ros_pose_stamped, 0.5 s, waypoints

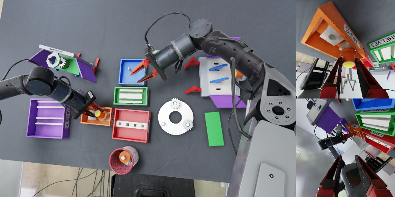R 438 -76 168, -44 87 -21, -59 -46 -66, 30. L 324 113 71, -35 -34 -87, 72 -69 -2, 29. Camera 297 -210 676, 13 19 -97, 1 -98 -19
right_pose: {position: {x: 0.4384, y: -0.0764, z: 0.1683}, orientation: {x: -0.765, y: 0.141, z: 0.379, w: 0.501}}
right_gripper: {position: 0.0300}
left_pose: {position: {x: 0.3241, y: 0.1126, z: 0.0708}, orientation: {x: 0.889, y: 0.382, z: -0.234, w: 0.091}}
left_gripper: {position: 0.0294}

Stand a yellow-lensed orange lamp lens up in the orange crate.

right_pose: {position: {x: 0.4384, y: -0.0764, z: 0.1683}, orientation: {x: -0.766, y: 0.141, z: 0.380, w: 0.500}}
right_gripper: {position: 0.0307}
left_pose: {position: {x: 0.3219, y: 0.1101, z: 0.0700}, orientation: {x: 0.900, y: 0.386, z: -0.186, w: 0.076}}
left_gripper: {position: 0.0003}
